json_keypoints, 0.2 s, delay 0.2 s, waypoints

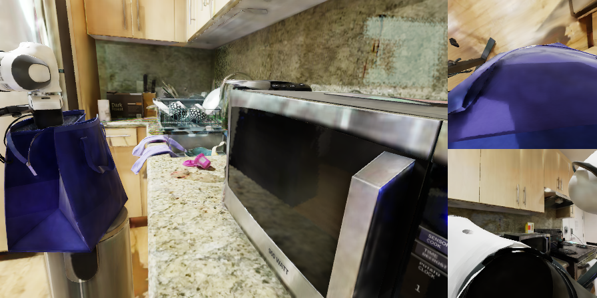R 496 413 37, 2 -1 -100, 81 58 1, 45. Camera 325 -487 307, 70 66 -27, 69 -72 4
{"arm": {"points": [494.2, 414.4, 156.6, 469.5, 394.5, 36.4, 522.6, 432.4, 36.9]}}

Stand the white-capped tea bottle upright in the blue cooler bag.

{"arm": {"points": [495.1, 412.5, 154.6, 468.9, 393.4, 34.5, 521.8, 431.3, 34.6]}}
